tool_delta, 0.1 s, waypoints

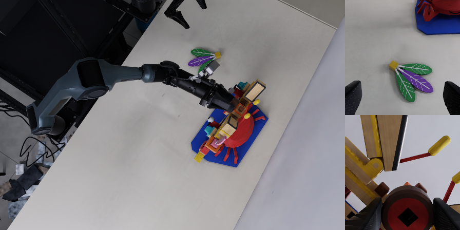R 181 745 199, 87 -8 -49, -39 -73 -56, 51. L 75 761 517, 60 64 -48, -63 2 -78, 91. Camera 964, 0 98 21, 100 0 0

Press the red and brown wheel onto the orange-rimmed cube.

R490507509498498500459 L499500500500499500501
